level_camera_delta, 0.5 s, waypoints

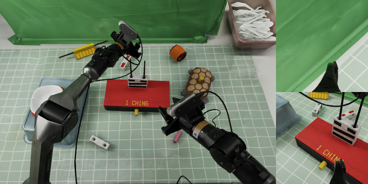R 85 589 247, -50 51 70, 81 0 58, 51. L -28 681 596, 43 46 78, 76 28 -58, 50. Camera 848, -1 89 45, 100 2 0

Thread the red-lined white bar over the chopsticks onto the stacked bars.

R500500500500500500501 L440612460447471495501
